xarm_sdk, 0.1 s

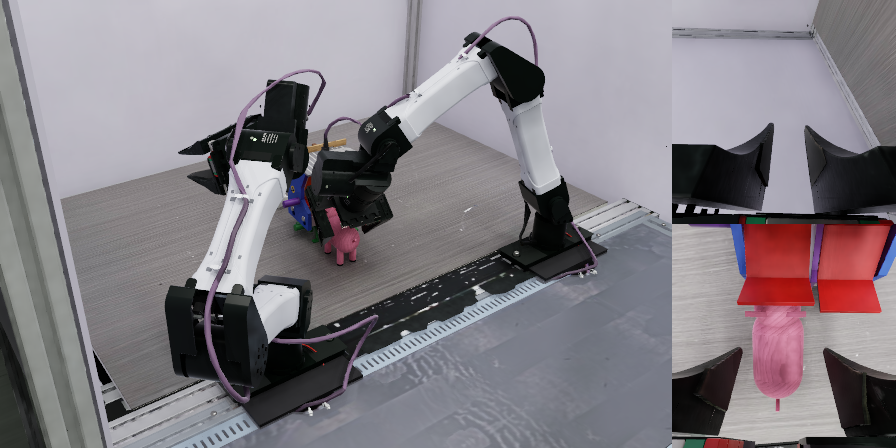R 208 41 55, 69 -7 -72, -9 -100 0, 89. L 180 341 294, 95 16 -26, -24 -15 -96, 35. Camera -726 720 745, 71 -50 -50, -58 -82 0
right.set_servo_cartesian([207.7, 41.0, 55.4, 179.7, -43.6, -5.1])
right.set_gripper_position(846)
left.set_servo_cartesian([179.6, 341.0, 294.5, -105.3, -6.2, -78.5])
left.set_gripper_position(332)

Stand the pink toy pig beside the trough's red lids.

right.set_servo_cartesian([185.0, 45.4, 96.5, 181.6, -45.4, -6.6])
right.set_gripper_position(850)
left.set_servo_cartesian([179.6, 340.9, 294.4, -105.4, -6.1, -78.6])
left.set_gripper_position(335)
